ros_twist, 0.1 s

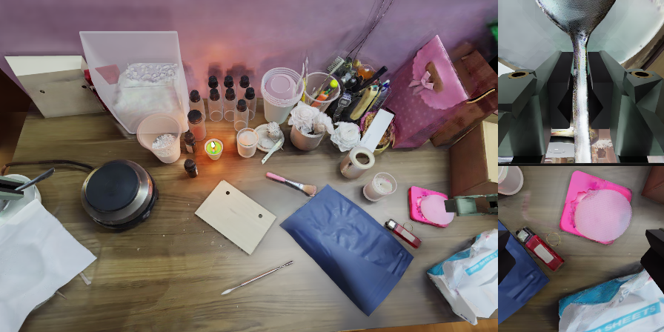R 399 -450 143, 26 0 -97, 2 -100 0, 75. L 478 434 80, 11 -47 -87, 98 21 1, 9. Camera 268 0 626, 42 -7 -91, -5 -100 5

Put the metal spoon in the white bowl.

right_twist: {linear: {x: 0.000, y: 0.000, z: 0.000}, angular: {x: 0.00, y: 0.00, z: 0.00}}
right_gripper: {position: 0.075}
left_twist: {linear: {x: -0.003, y: 0.006, z: -0.044}, angular: {x: 0.00, y: 0.00, z: 0.00}}
left_gripper: {position: 0.002}
